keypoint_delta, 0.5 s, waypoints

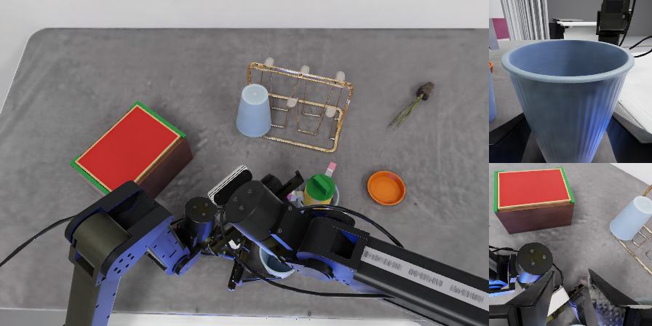R -25 625 244, -39 69 61, 79 -8 61, 33. L 49 817 184, 95 14 -27, -27 -1 -96, 69. Camera 864, -2 90 44, 100 3 0

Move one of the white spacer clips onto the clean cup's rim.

R500498541523518496533549446 L500500500511500540489499460
